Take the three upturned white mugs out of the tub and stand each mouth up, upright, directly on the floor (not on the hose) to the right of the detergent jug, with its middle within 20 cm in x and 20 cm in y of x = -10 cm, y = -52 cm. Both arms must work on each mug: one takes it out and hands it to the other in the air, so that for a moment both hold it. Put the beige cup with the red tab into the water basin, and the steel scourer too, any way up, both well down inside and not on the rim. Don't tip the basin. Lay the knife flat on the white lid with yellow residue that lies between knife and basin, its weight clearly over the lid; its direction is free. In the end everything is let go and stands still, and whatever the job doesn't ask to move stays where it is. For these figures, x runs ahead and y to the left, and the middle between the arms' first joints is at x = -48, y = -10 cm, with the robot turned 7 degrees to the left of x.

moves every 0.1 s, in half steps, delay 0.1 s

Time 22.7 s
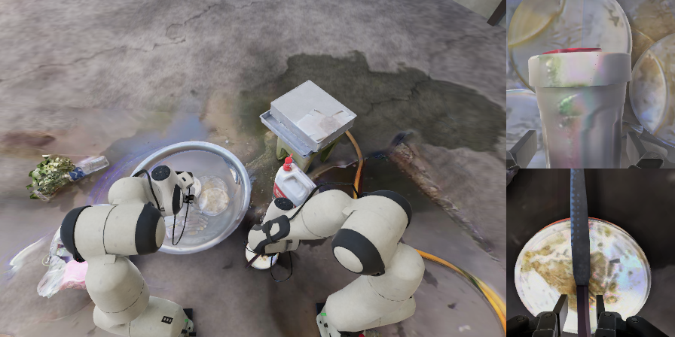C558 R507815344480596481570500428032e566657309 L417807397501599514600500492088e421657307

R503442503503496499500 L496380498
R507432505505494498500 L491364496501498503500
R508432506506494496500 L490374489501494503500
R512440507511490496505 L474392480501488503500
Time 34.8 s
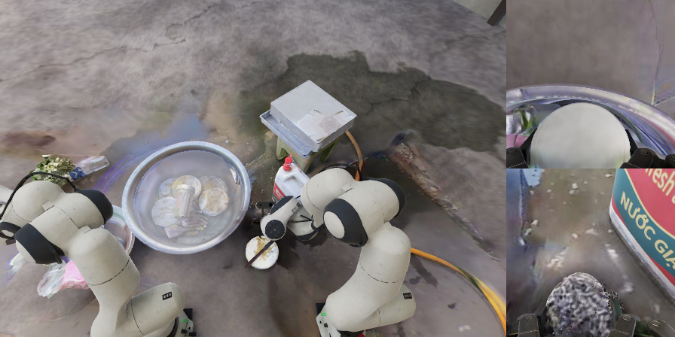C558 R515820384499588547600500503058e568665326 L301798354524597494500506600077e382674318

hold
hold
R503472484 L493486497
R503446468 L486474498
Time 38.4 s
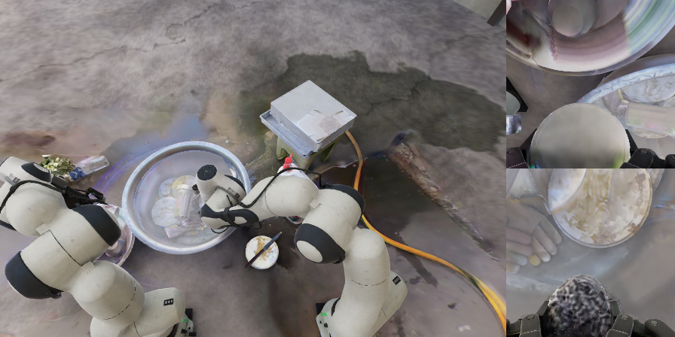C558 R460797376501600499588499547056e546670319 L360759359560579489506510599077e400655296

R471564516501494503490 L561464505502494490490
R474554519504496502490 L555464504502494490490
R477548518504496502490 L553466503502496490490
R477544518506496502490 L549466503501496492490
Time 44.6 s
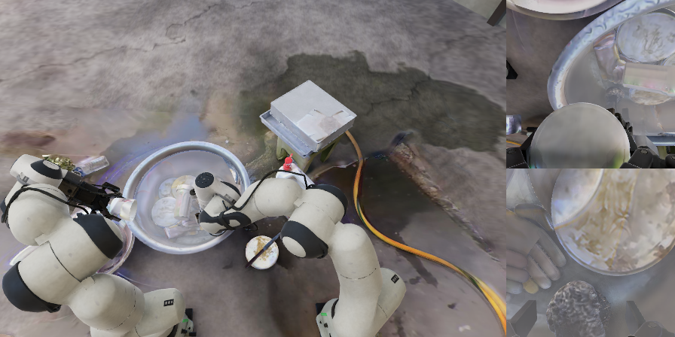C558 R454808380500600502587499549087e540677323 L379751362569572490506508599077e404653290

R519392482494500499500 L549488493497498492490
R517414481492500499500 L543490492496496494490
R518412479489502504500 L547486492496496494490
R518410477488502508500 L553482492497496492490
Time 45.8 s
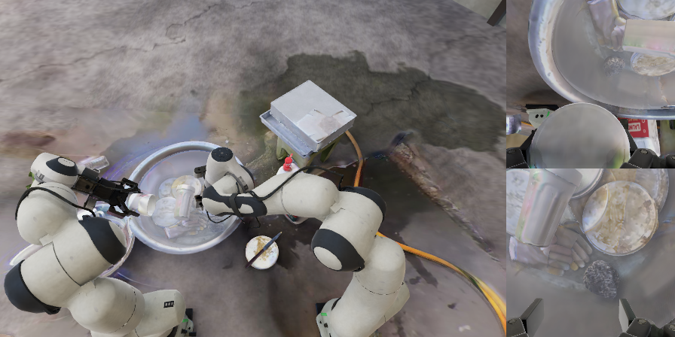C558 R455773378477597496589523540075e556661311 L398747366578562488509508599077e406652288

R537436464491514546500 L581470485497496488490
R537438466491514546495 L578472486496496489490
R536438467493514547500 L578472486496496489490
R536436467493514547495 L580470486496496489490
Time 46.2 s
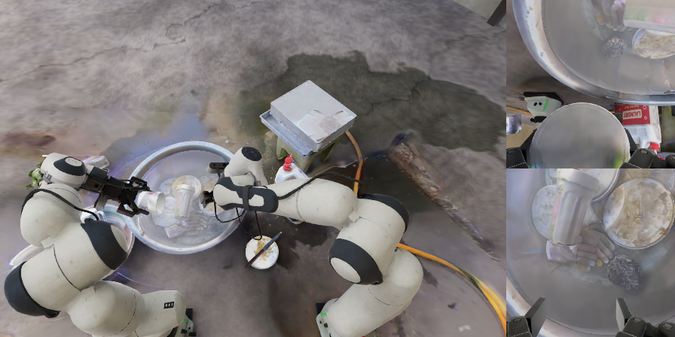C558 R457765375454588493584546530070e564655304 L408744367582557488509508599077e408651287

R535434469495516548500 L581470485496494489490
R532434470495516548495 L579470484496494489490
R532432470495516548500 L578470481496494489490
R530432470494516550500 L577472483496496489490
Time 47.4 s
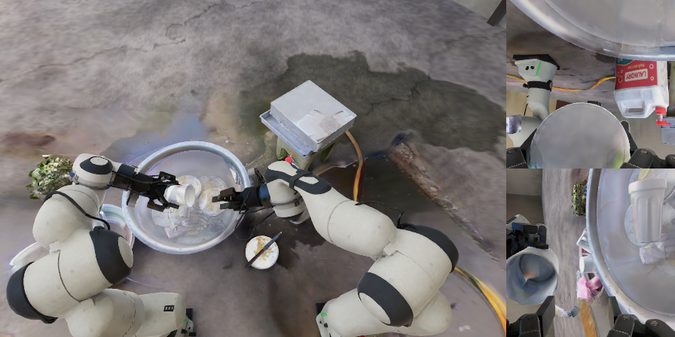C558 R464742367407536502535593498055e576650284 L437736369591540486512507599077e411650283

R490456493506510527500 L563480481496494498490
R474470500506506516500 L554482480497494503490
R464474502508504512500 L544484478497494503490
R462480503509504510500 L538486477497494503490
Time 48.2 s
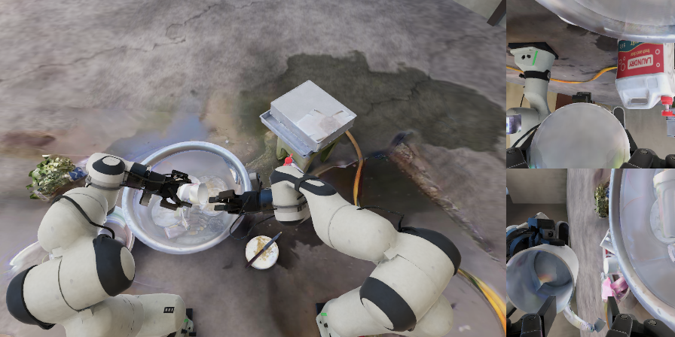C558 R460738364403524505524597496054e576650282 L448733369592537486512508599077e413650279

R466494518507506505500 L528490480498494504490
R473492517507506505500 L523492482498494504490
R478492515507506505500 L519494482497494503490
R484490513508504506500 L514494482497492503490
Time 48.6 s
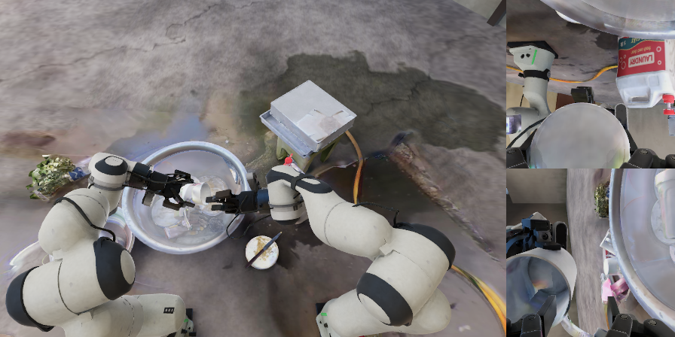C558 R458739364403524504524597495054e575650285 L451732369592537486513507599077e413650278

R487488514508506506500 L512494483496492505490
R487486514508506506500 L510494482496492505490
R487486514507506505500 L511494481497494503490
R488488512507504505500 L511494481497494503490
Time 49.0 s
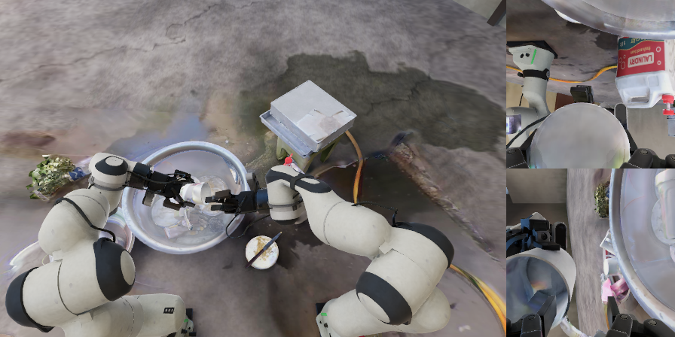C558 R457739365403524505524597496054e574650285 L451732369592537486512507599077e413650278

R488488512507504505500 L511496481497494503490
R488488512507504505500 L511496481497494503490
R488488512507504505500 L511496481497494503490
R488488512507504505500 L511494481497494503490
R489490510507504505500 L510494482497494503490
R492494508505504504500 L510494482498494504490
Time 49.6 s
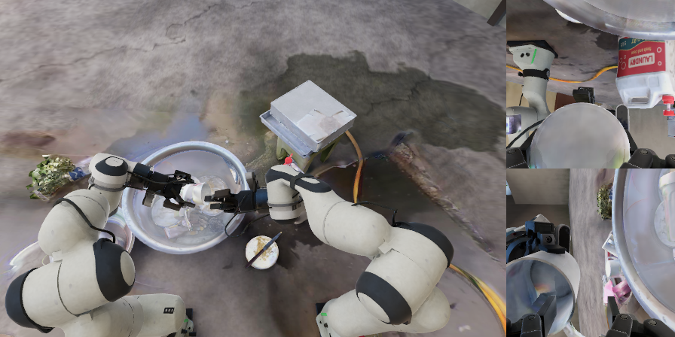C558 R456738366403522506522598497054e574650285 L451732368592537486511508599077e413650277

R496498505 L508494486
L509494489
L509494489
L508494491
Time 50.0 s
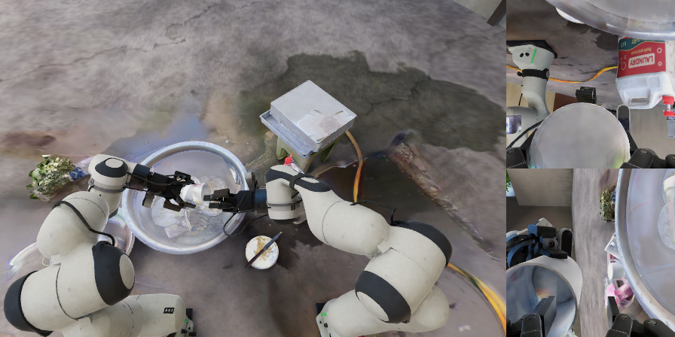C558 R456738366403521507521598498054e574650286 L451732368592538487511508599077e413650276

L508494491
L507494490
L507494490
L507494490
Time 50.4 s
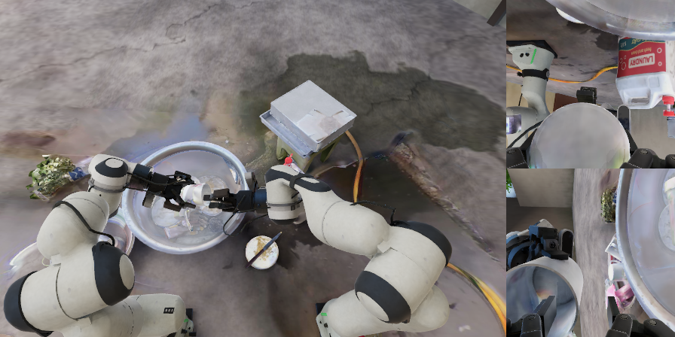C558 R456737366402521507521598498054e574650286 L451732368592538487511508599077e413650276

L507494490
L507494490
L507494490
L506496492
L504498495
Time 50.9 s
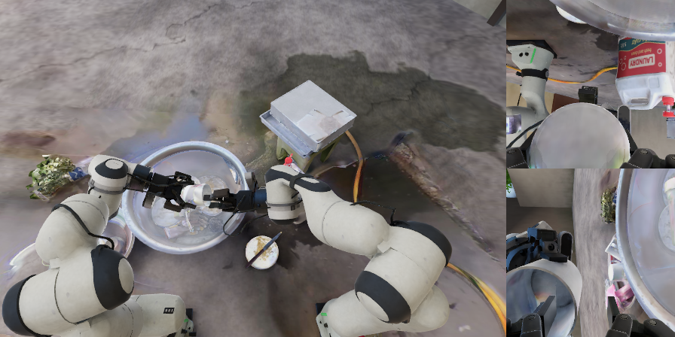C558 R456737366402521507521598498054e574650286 L452732367592538488509509599077e414650274

hold
hold
L498502504
L498502504
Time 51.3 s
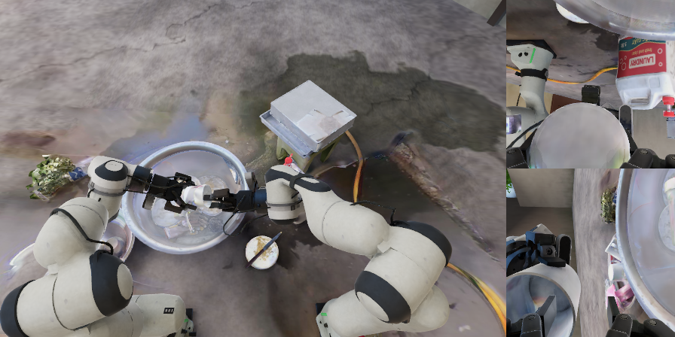C558 R456737366402521508521598498054e574650286 L452731366591539489509509599077e414650272

L498502504
L498502504
L498502504
L498502504
L498502504
R502500501500500500460 L498502504
R503500499500500500460 L498502504
R501500498500500500460 L498502504
R501500498500500500462 L498502504
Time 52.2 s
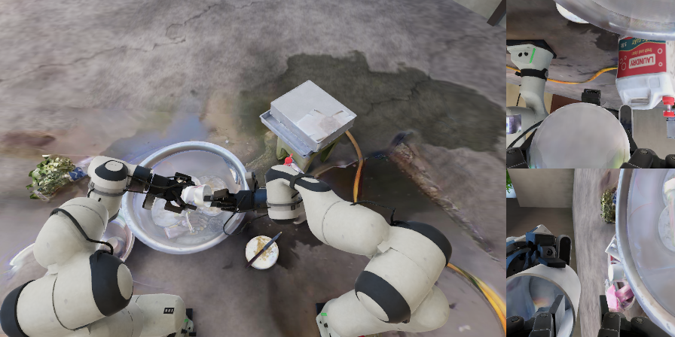C558 R456737366403521508521598498031e574650286 L452731366591539489509509599077e414650272

R501500498500500500477 L498502504
R503504497499500497488
R504506495499498497494 L499496502
R504506495499498497494 L499496502
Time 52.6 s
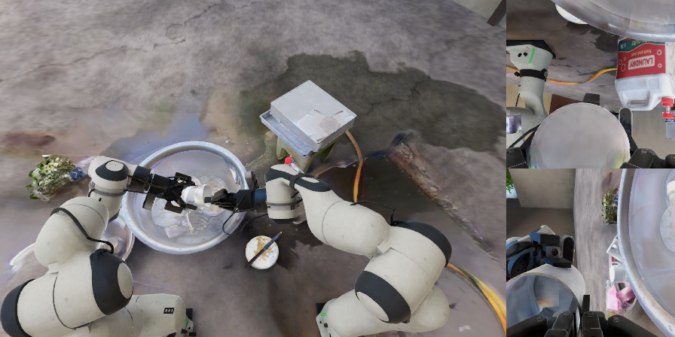C558 R455737367402520508520598499006e574650286 L452732366591539489508509599077e414650272

R504506495499498497494 L499496502
R504506495 L499496502
R504506495 L499496502
R504506495 L499496502
R504506495 L499496502
R504506495 L499496502
R504506495 L497496501
R502506494 L498496499
R502504494 L498496499
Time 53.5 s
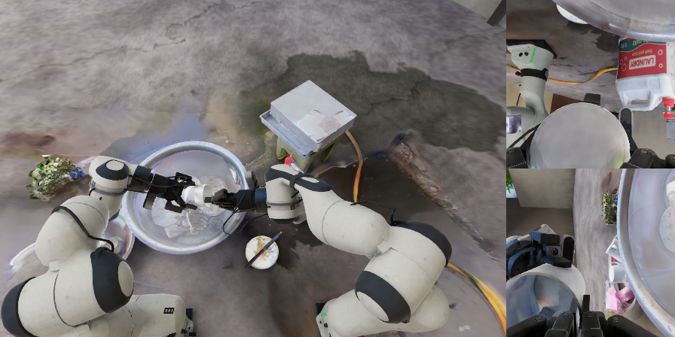C558 R456737367403521508521598499006e574650286 L453732366591539488509510599077e414650273

R502504494 L497494501
R502504494 L497494501
R502504494 L497494501
R502504494 L497494501
R502504494 L497494501
R502504494 L497494501
R502504494 L497494501
R502504494 L497494501
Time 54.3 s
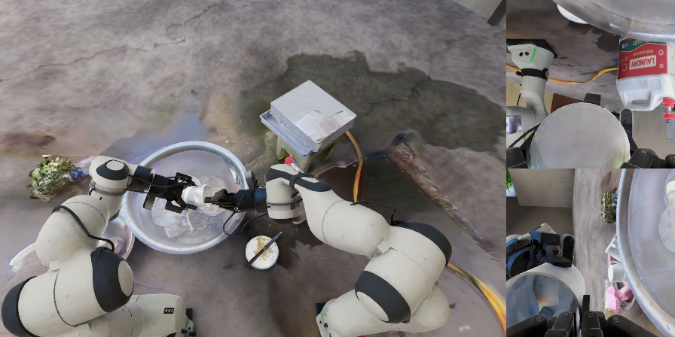C558 R456737367403521507521598499006e574650286 L453732366591538488509510599077e414650273

R502504496 L497494501
R502504496 L497494501503500499514
R502504496 L497494501503500499511
R502504496 L497496501503500499511
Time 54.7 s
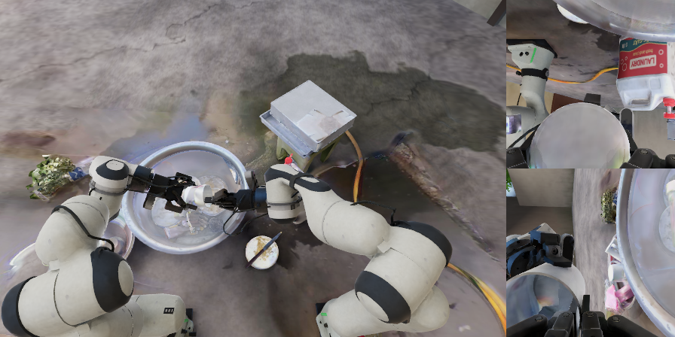C558 R456737367403522507522598499006e574650286 L453732366592538488509510599080e414650273

R501502498 L498498499502500501507
R496488505 L499510493
R492478509504502506494 L501518487
R490478509504502506494 L501522487
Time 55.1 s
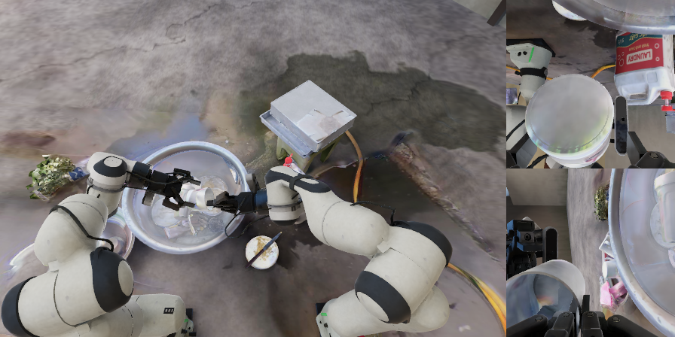C558 R457740365403524506524597497006e574650286 L452729368592538488510507599088e414650273

R490478509504502506494 L501522487
R490478509504502506494 L501522487
R490478509504502506494 L501522487
R490478509504502506494 L501522487
R499482506504502506494 L473510491
R511488505504502506494 L446498494
R516492503 L438492497
R546496500502502501494 L429494498498504506500
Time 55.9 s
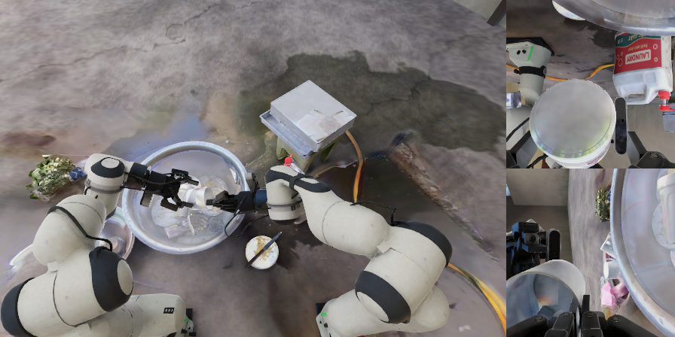C558 R457739366403523506523597497006e574650285 L448728368592537490507507599088e413650273

R575500497502502496494 L428502502499508508500
R600500491503500493494 L427510503498512510500
R586496487 L444516504499512508500
R591498480498500488494 L441524505498514510500
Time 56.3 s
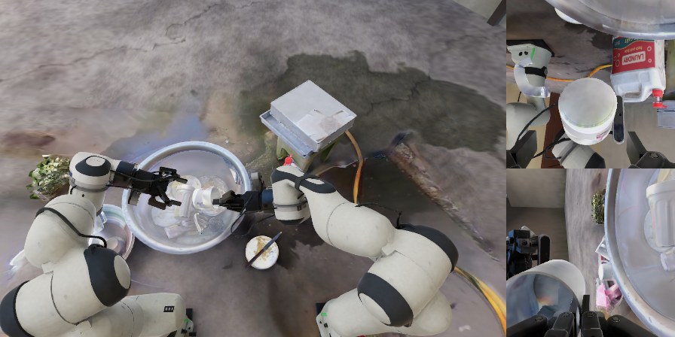C558 R464741367404526508526597498006e576650283 L440725368592538491508506600088e412650274

R594504475498498480494 L437532505497516512500
R602512474497498472494 L428534506499518513500
R582506481499500478494 L441528505497516512500
R585508484499502476494 L437532505499516513500
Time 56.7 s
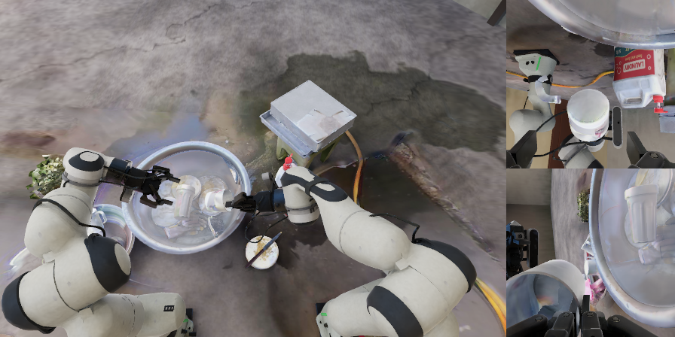C558 R477743365407536506536593497006e580650274 L431728370590541487512506599088e411650280

R590514482498502473494 L434536507498518514500
R603520483496502468494 L426540505500520515500
R584512488498502475494 L439534504499516513500
R586512487499504476494 L437534505499518513500
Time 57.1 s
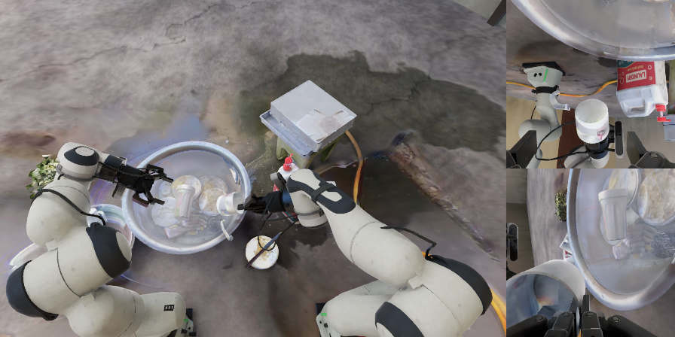C558 R488746364413549505549587496006e583651266 L424731371587546483517505598088e409651286

R591516485498502473494 L433536504499518513500
R603520483498502469494 L424540504500520515500
R582512487499502476494 L437534504499518513500
R584510488499504476494 L435534505499518513500
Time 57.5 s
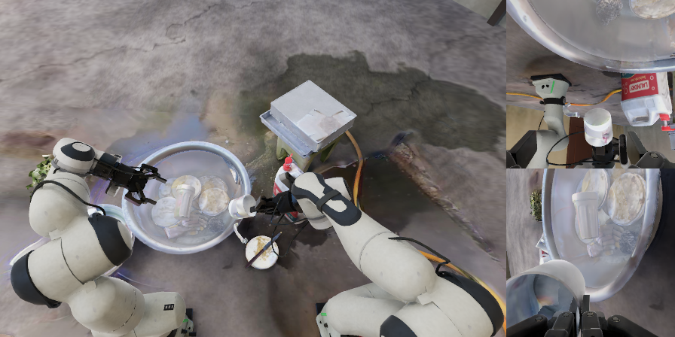C558 R500749363421561505560580496006e584652260 L416734372584550479522503598088e408653292

R590514484498502473494 L433536504498518514500
R601518482498502469494 L424538504498520514500
R581510485499502478494 L436532501497516512500
R580510480498502480494 L434532502497518512500
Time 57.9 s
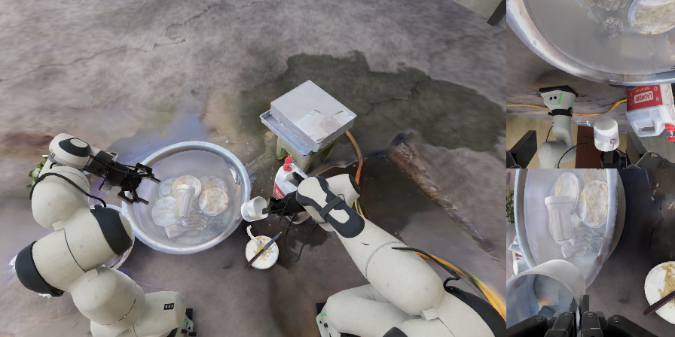C558 R510752362429570506570571495006e585654254 L409737373581554476526503596088e406654297

R586512478497500477494 L431534503498518514500
R599518477496500474494e480522446 L422538504500520515500
R579510479495500481494e479520454 L437530504499518513500
R580510480497502481494 L434530502497518512500
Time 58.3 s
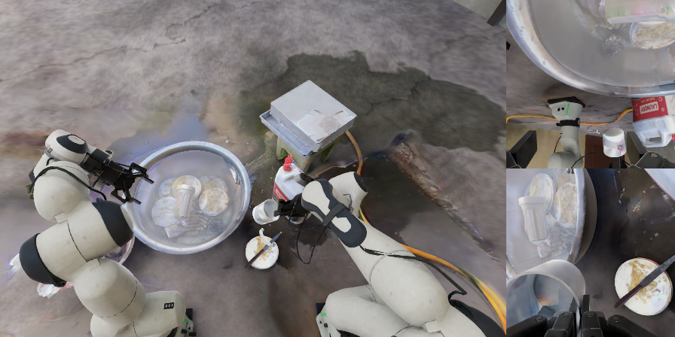C558 R523755361439579505579562495006e583656249 L400741375576559473532502595088e405657303

R586514478497500477494 L429534502498518514500
R597520476497500472494 L422536504498520514500
R575514478498500480494 L436530503497518512500
R577514479498502480494 L433530504497518512500
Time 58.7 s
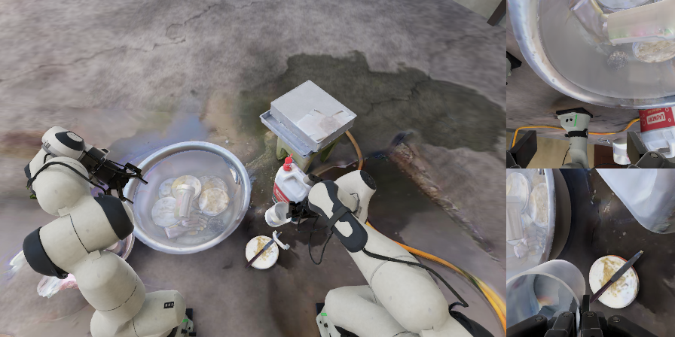C558 R533757360447584504584554494006e581657246 L393744376572562470537503593088e403659307

R584516477498500480494 L429532504498518514500
R597518476498500475494 L422536504497520516500
R577512479497502481494 L436528503497516512500
R579512477496502483494 L433530504497518512500
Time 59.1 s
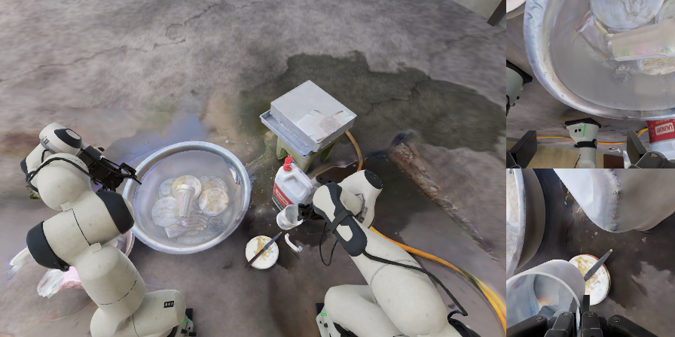C558 R546761359457590504590543494006e578658244 L384748377567566466542503591088e401662312

R584514477497500481494 L429532504498518514500
R595516476498500480494 L420536503498520514500
R577510479497500486494 L436528503497516512500
R579510477499500487494 L432530506498516514500
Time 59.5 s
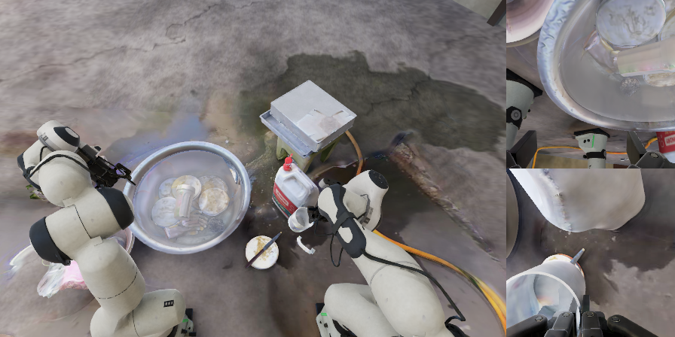C558 R557764358465594503593535492006e575659244 L376751378562570464547504588088e399664315

R585512475499498487494 L428532506498518514500
R596516474500496485494 L419536506499520517500
R577512477500496489494 L433532508498516514500
R579512477500496489494 L431534509498516514500
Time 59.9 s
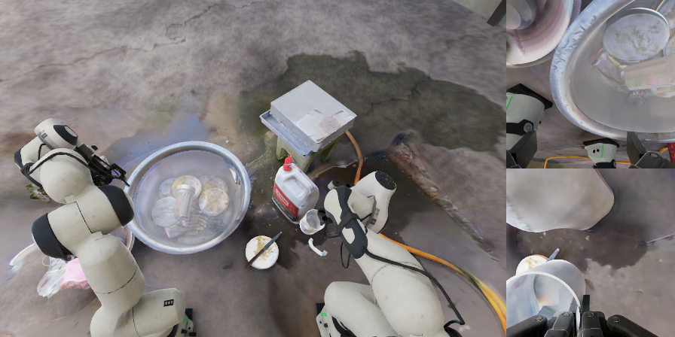C558 R567766357471596502595529491006e573659244 L370754379557572462551505586088e397667318

R583514479500494489494 L426536510500518515500
R596518478499494487494 L417538510501520518500
R577514483500496489494e476502505 L431530508500516515500
R581518485501496492494 L430530507498516514500
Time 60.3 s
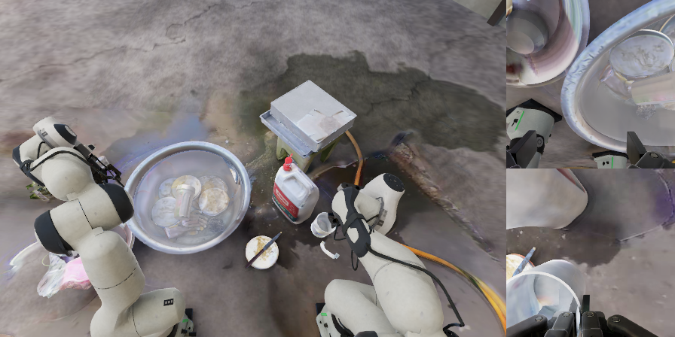C558 R578768355477597502597523490006e570659244 L362757380552576460556506583088e396670321

R587520485500494489494 L424532509498518514500
R598526484500494489494 L415536509500520515500
R577522487499494493494 L431532509499516513500
R579526488498494495494 L429534509498516514500
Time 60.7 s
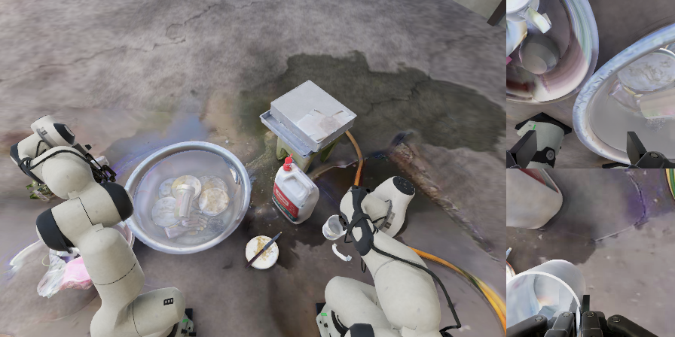C558 R591770353482598503598518490006e567658246 L353761381546579459560507579088e393673324

R585528489499494493494 L426534510500518515500
R598532490497494492494 L417536510501520518500
R578528490496496494494 L433528508498516514500
R581530489495496496494 L431528509498516514500
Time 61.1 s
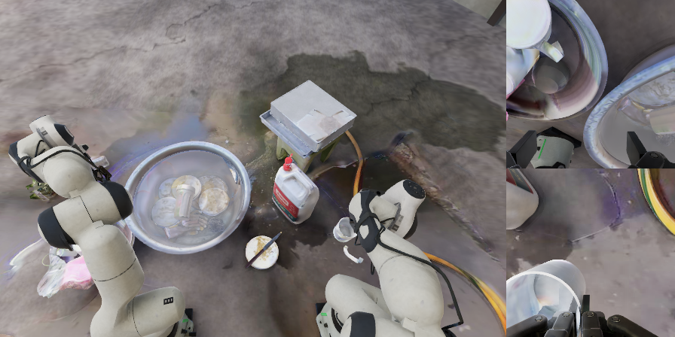C558 R601772352486599503598515490006e567657249 L346764382540581458564508577088e392676326

R585530491496494494494 L424530509498518514500
R598530490496494494494 L415534511499520517500
R579524493495494496494 L431528509498516514500
R583528494495494496494 L428530510498518514500
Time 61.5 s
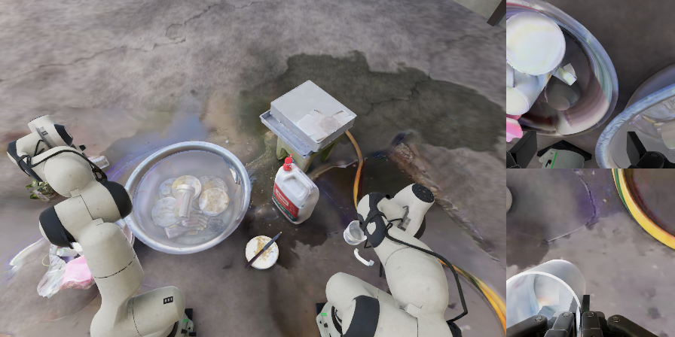C558 R612776351489599503599511490006e568655255 L338767384534584457567510573088e390679328

R587532494495494496494 L422532510499520517500
R594536495496494494494 L415534511499520517500
R593552492495494496494 L411538510499520517500
R591564491495494496494 L410544507499520517500
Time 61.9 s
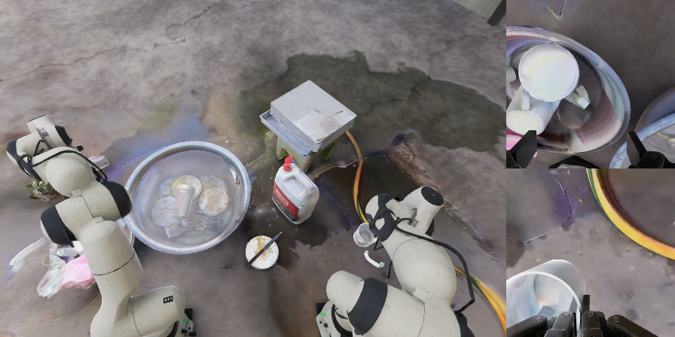C558 R622779350493600503599508490006e571653262 L329771385527586457571512569088e388682330

R576564491494494498494 L420540505499518517500
R558580492494494498494 L433544499498518514500
R544590495494492499494 L444544493498516514500
R535594495494492499494 L450544489497516512500
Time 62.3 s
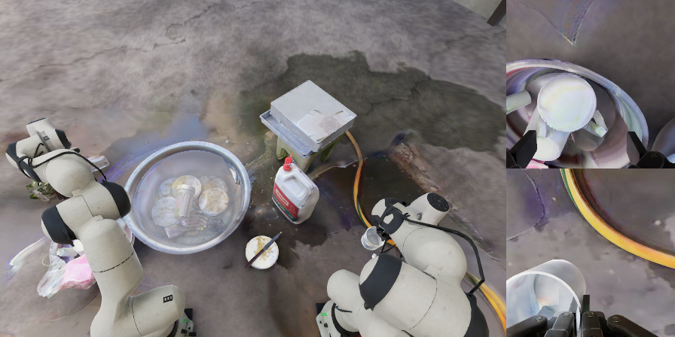C558 R631788350495600503599505489006e578650271 L320777386520588458574514565088e385686332

R525574493494492499494 L464534489496512509500
R519568491494494499494 L475532483497510507500
R516558494496494500494 L483530480495510507500
R515552496496494500494 L486530477495510507500
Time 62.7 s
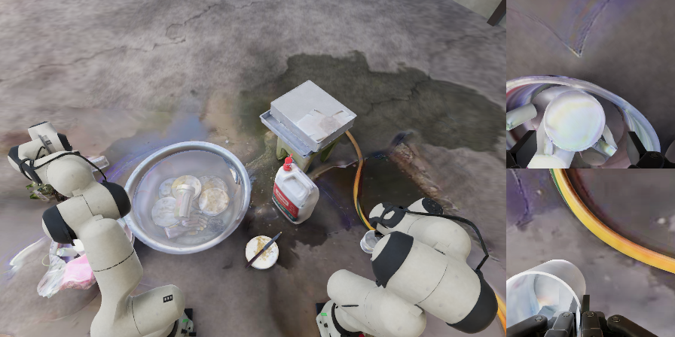C558 R634799349495600502599505490006e586650283 L316782385517589458576516563088e385687332

R513548495497494501494 L489528476495508507500
R511544494497494501494 L492522477495508507500
R511540496497494501494 L493518480495508507500
R508536497497494501494 L495512481495508507500
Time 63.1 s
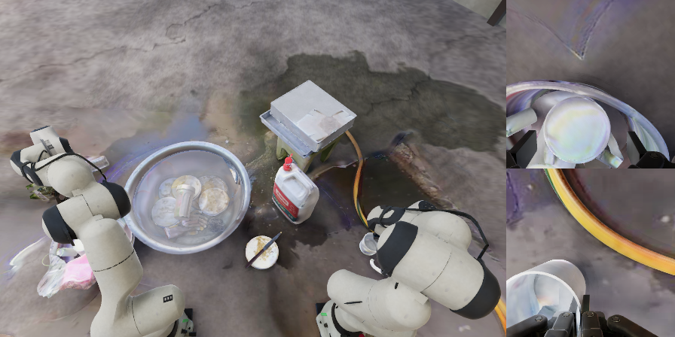C558 R634804349496600501599504490006e590650287 L315785383516589457576516563088e385687332

R508534497499494502494 L495510482497508507500
R508532497499494502494 L496508483497508507500
R505532498499494502494 L497508481498508506500
R505526498 L499502482496508505500
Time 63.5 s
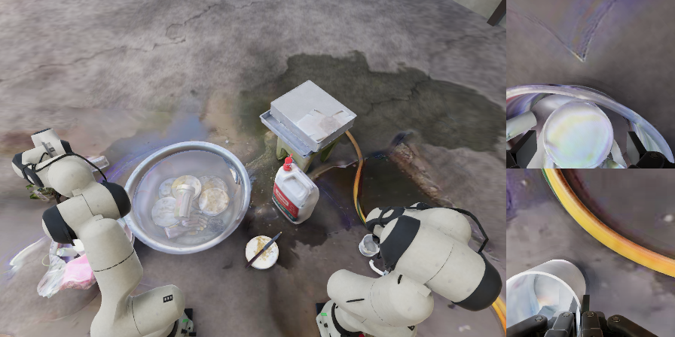C558 R635807349496600501599504491006e592651291 L315788383516589457576517563088e385687332

R505520498 L498498484496508505500
R504516500 L499494487496508505500
R504512500 L498494488496508505500
R503510499 L498494488496508505500
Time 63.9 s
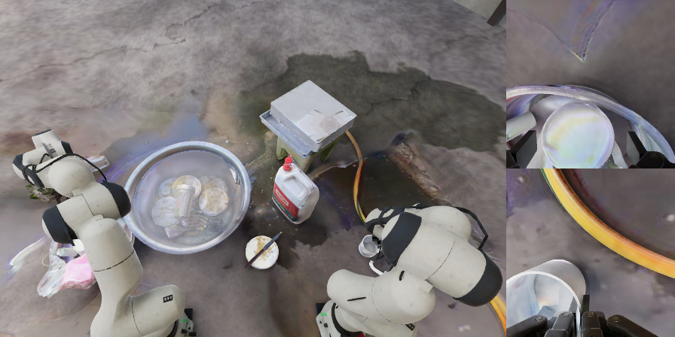C558 R635809349496600501600504491006e593651293 L315789382516589457576517563088e385687332

R500510500 L498494488496508505500
R500508500 L499494487496508505500
R500508500 L498494488496508505500
R500508500 L500494489498506506500
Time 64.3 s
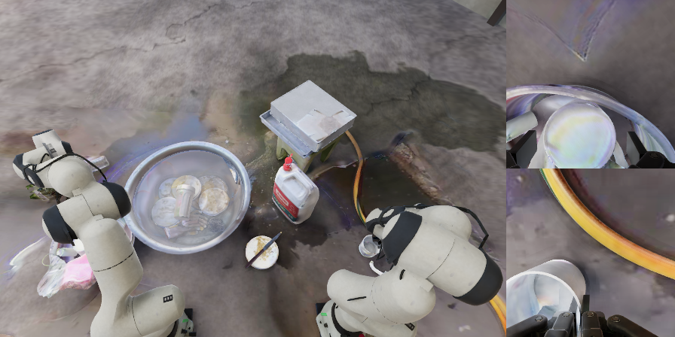C558 R635809349496600501600504492006e594651293 L315788382515589457577517562088e385687332

R500508500 L498494490498506504500
R500508500 L498494490498506504500
R500508500 L498496490498506504500
R500506500 L498496490498504504500
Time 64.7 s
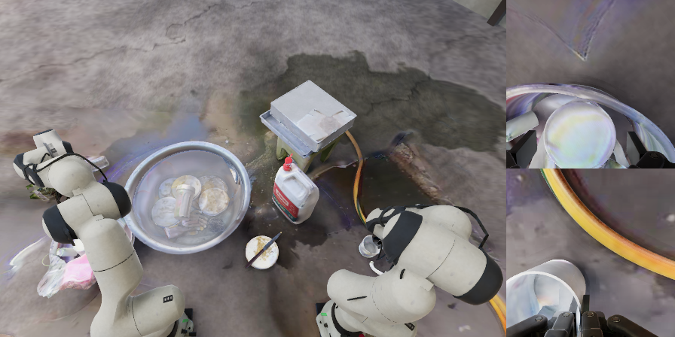C558 R635809349496600501600504492006e594651293 L315788382514589456577518561088e385687332

L499496491498504504500
L499496491498504504500
L499496493498504504500
L499496493498504504500
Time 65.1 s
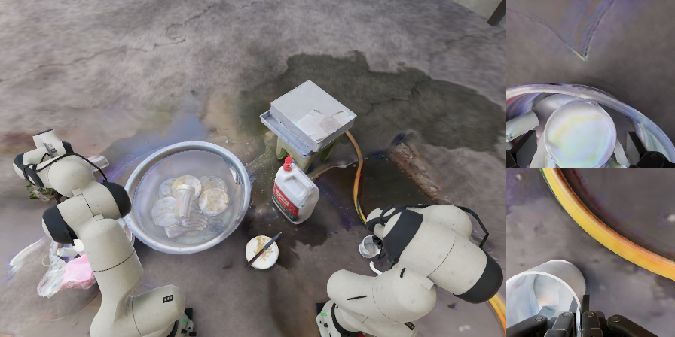C558 R635810349495600501600505493006e595651294 L315788381514589457577518561088e385686332

L499496493498504504500
L499496493498504504500
L499496493498504504500
L499496493
L501498494
